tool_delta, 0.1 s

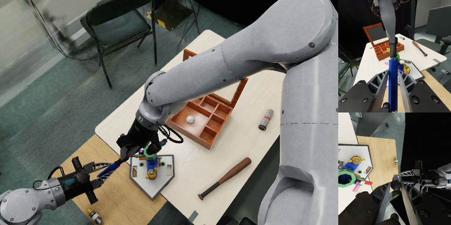R -129 675 213, -51 75 -42, -57 -66 -49, 20. L -183 730 193, 72 44 53, 50 19 -84, 20. Camera 902, 0 88 47, 100 0 0

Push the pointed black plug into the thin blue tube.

R499500505500500500480 L500500500500500500480
